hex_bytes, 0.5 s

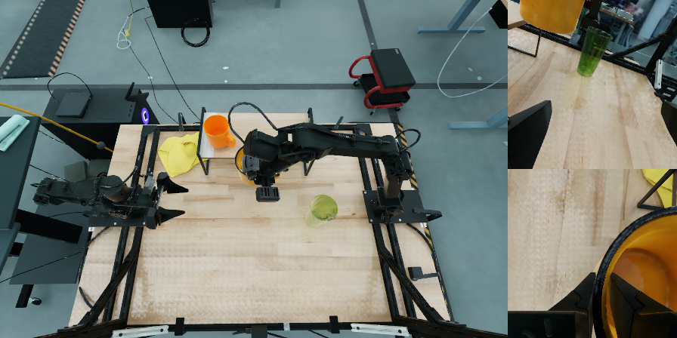R 0 667 289, -47 88 5, -9 -10 99, 9. L -215 726 234, 98 17 -3, 3 -35 -94, 80. Camera 914, 0 90 43, 100 0 0

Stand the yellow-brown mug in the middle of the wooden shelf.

716E9490E6E87C1A22FFF800800800800800800000
